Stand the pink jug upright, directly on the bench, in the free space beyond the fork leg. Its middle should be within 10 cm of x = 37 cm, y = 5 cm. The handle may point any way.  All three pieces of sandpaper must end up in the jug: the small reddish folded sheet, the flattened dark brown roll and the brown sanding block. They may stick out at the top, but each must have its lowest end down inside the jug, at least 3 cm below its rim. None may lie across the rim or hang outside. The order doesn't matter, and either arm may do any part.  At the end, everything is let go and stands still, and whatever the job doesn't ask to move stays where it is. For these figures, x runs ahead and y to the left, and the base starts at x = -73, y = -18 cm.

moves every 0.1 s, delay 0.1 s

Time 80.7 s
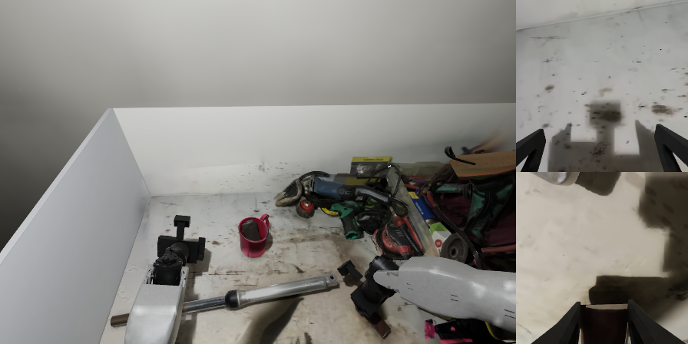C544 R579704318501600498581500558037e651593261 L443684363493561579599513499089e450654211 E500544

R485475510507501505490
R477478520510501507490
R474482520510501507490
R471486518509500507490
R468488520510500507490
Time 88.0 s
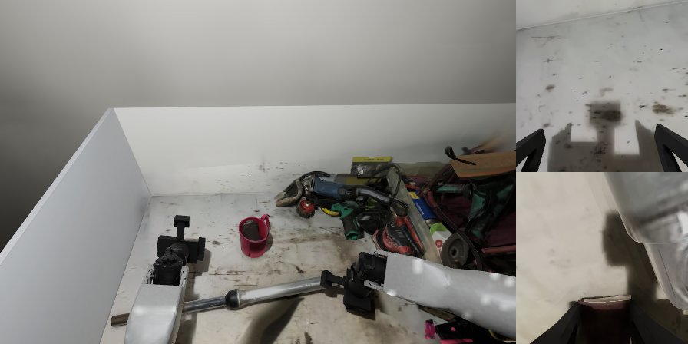C544 R571709323497600499528502596038e645601263 L443684363493561579599513499089e450654211 E500544

R499502503502500500492
R500492503502499500492
R500482502
R499485502
R503492504
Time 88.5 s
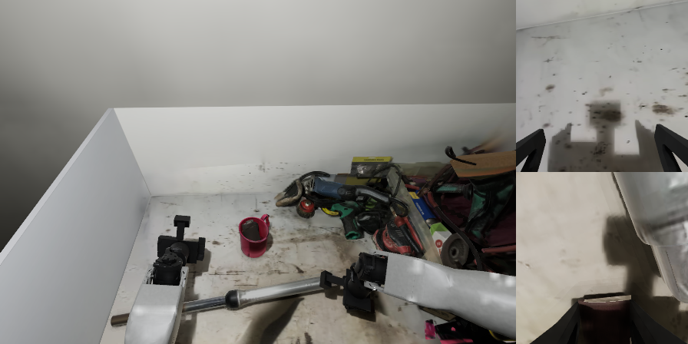C544 R570706322496600499527502596038e646600262 L443684363493561579599513499089e450654211 E500544

R502499504
R501500502
R501500502
R501500502
R501500502
R500500502
R501500502
R501501502
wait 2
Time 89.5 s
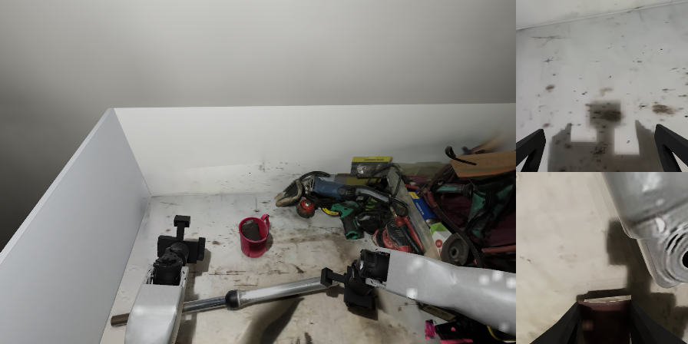C544 R570704323496600500527501596038e647599262 L443684363493561579599513499089e450654211 E500544

hold
R498489502501502502490
R496477504501503504490
R486469510503506510490
R478467516506508514490
R472471519507508516490
R469480511505507516490
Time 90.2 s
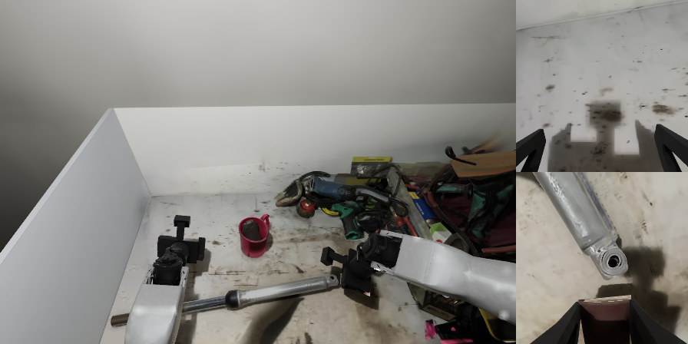C544 R564689332482598510537497593038e650598260 L443684363493561579599513499089e450654211 E500544

R468484510505507516490
R467482513505507516490e498508497
R469483514506507514490e496507500
R470482516507507512490
R474485513505505510490
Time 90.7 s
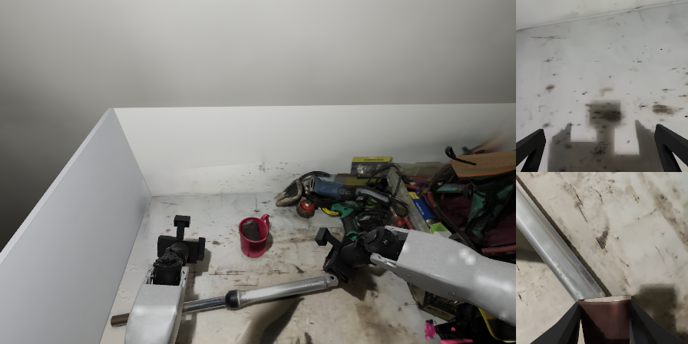C544 R551679341460588525550498587038e649601257 L443684363493561579599513499089e450654211 E500544

R474490510505505510490
R472492511506507510490
R475495507505506508490
R472492508505506509490
R470488513507508510490
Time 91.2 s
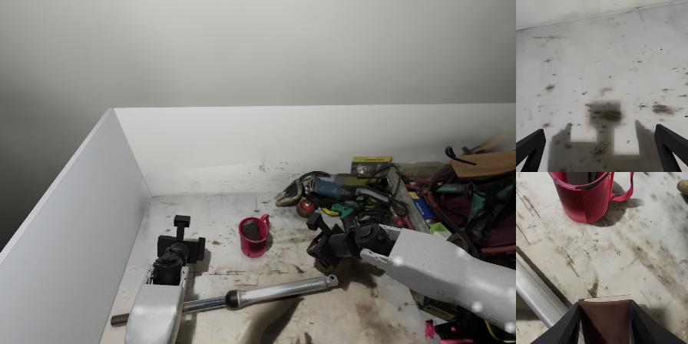C544 R540672349451577541560496580038e645607256 L443684363493561579599513499089e450654211 E500544

R475492510506506508490
R472493508505505509490
R471490513507508510490
R475492511506507508490
R474494508505505508490
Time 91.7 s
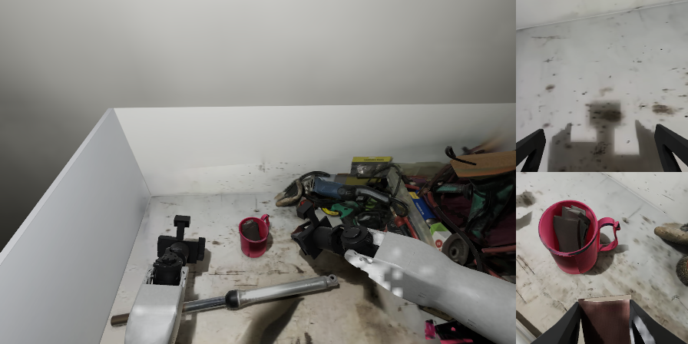C544 R528664358448563558571495570038e638615256 L443684363493561579599513499089e450654211 E500544

R478494509505505508490
R482495510504506507490
R483495508503504506490
R484496505503503505490
R488498504502503504490
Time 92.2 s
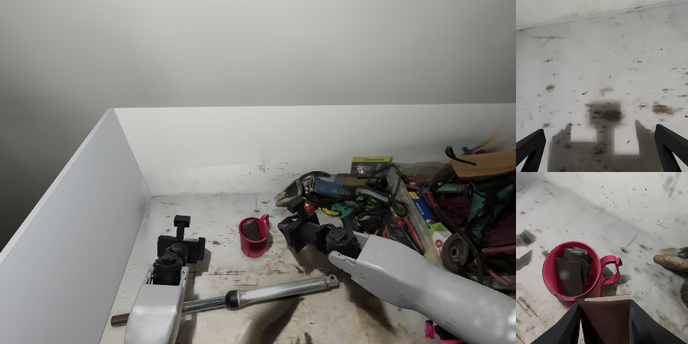C544 R519660363447552567577498563038e631621257 L443684363493561579599513499089e450654211 E500544

R491499503502502503490
R492499503502502503490
R493499503501502503490
R492500503501502502490
R492499503502502502490
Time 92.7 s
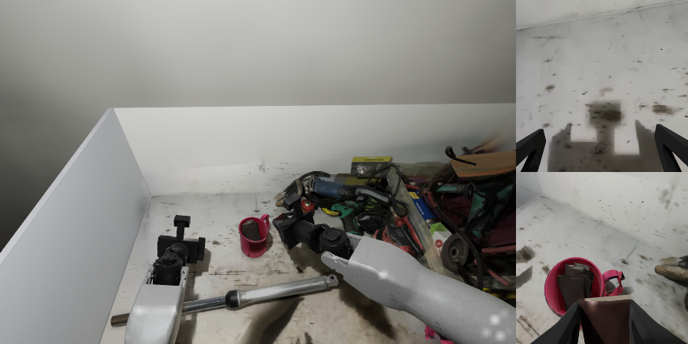C544 R516659365447547571580499560038e628624257 L443684363493561579599513499089e450654211 E500544

R494500501
R496502499
R499503499
R499502500
R499502499
R499502499
R499502499
R499502499
R499502499
R499501500
R499501500
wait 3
R489502505501502501490
R479502510502504502490
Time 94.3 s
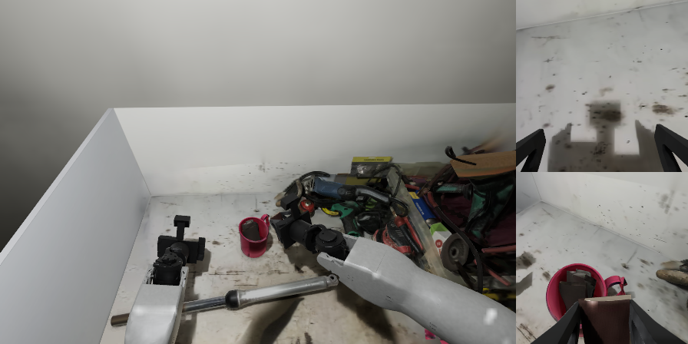C544 R514658366448545573581499558038e625626258 L443684363493561579599513499089e450654211 E500544

R467501512503504503490
R461500513503505504490
R462503513503505503490
R464507513503505503490
R475516508502503502490e469515500
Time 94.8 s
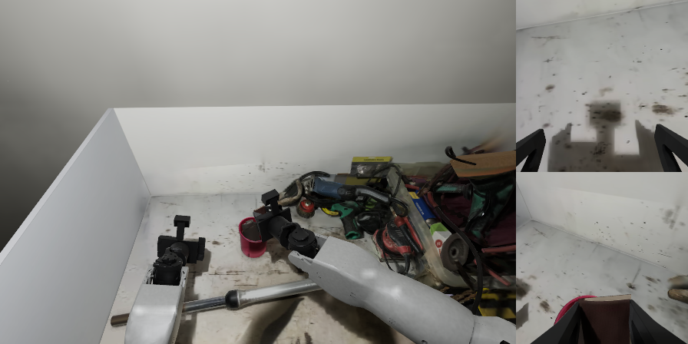C544 R500660373454539580587500550038e611632261 L443684363493561579599513499089e450654211 E500544

R487522504e479513496
R496529499
R504533496
R503528496
R501521496
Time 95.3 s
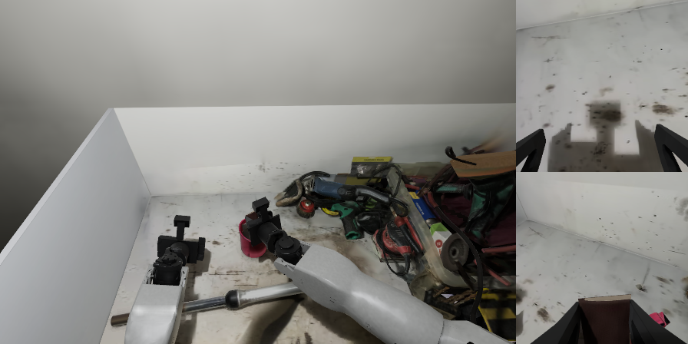C544 R496670375455537582588500548038e602636261 L443684363493561579599513499089e450654211 E500544

R501516498
R500513498
R500512497
R499511497
R499508498
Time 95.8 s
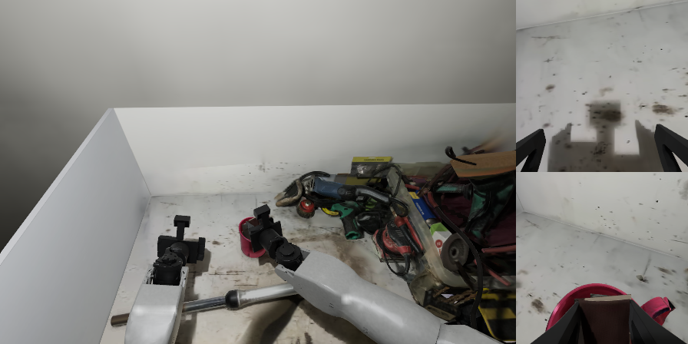C544 R497676374456537582588500548038e602637259 L443684363493561579599513499089e450654211 E500544

R499508498
R499509498
R499510498
R499508498500500500514
R499505498500500500511
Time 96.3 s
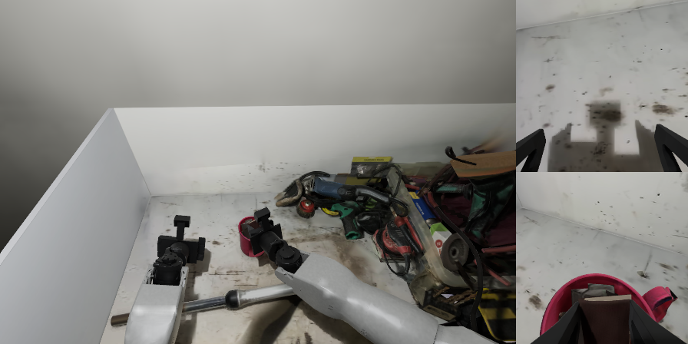C544 R497678374456537582588500548038e601638259 L443684363493561579599513499089e450654211 E500544

R499503499500499500508
R499502499
R499502499
R500502499
R500502499
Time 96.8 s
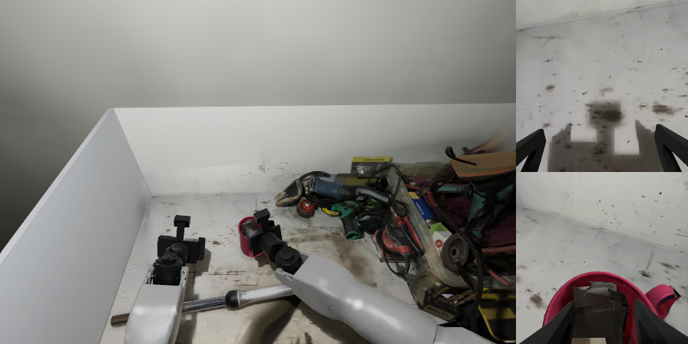C544 R496679374455536582588500548048e601638258 L443684363493561579599513499089e450654211 E500544

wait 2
R500502500
R499502500
R499502499
R500502499
R500502499
R500502500
R500502500
R500502499
R500502499
R499502499
R499502500
R500502500
R500502500
R500502499
R500502499
R500502499
R500502500
R500502500
R499502499
R499502499
R500502500
R500502500
R500493499
R500484499
R505473492496500498500
R512468486493501496500
R518466480491501495500
R520471475489501493500
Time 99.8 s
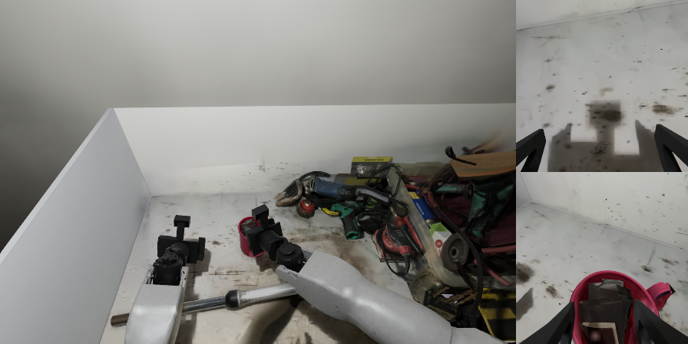C544 R497670367456545578587500549048e606637258 L443684363493561579599513499089e450654211 E500544

R517479474489500494500e514500490
R514483478491500495500e510502490
R508494486495500498500
R502501494
R503503500
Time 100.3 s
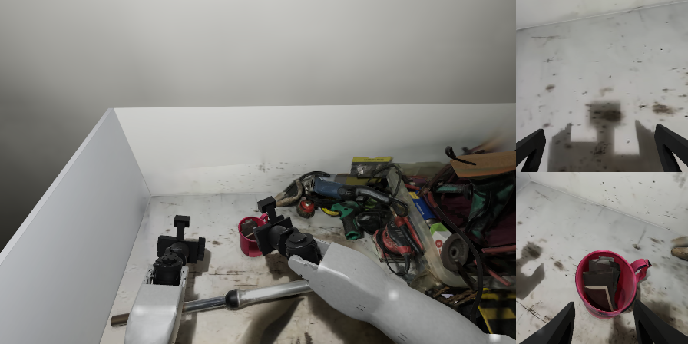C544 R503659358460559570587500549048e611635256 L443684363493561579599513499089e450654211 E500544

R503502501
R502502501
R502502502
R502502502
R502502501
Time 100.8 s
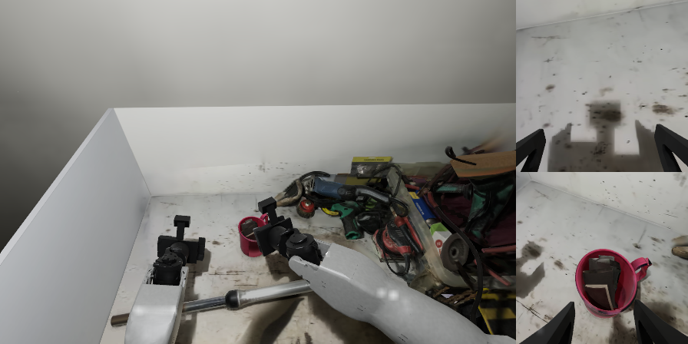C544 R503660358460559570587500549048e612635255 L443684363493561579599513499089e450654211 E500544

hold
hold
hold
hold
hold
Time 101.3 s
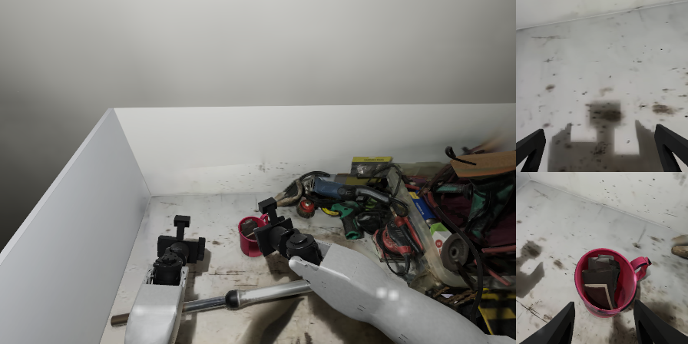C544 R504660358461559570587500549048e612635255 L443684363493561579599513499089e450654211 E500544

hold
hold
hold
hold
hold
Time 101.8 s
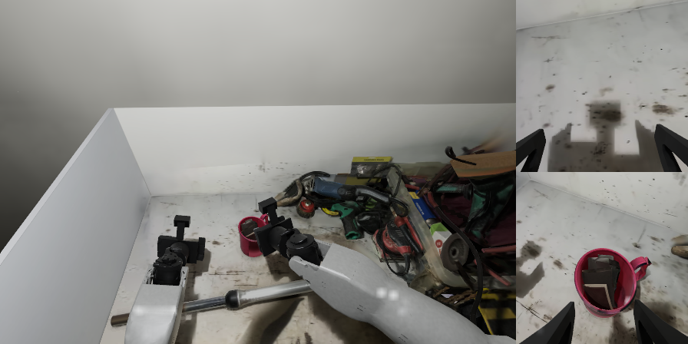C544 R504660358461559570587500549048e612635255 L443684363493561579599513499089e450654211 E500544

done
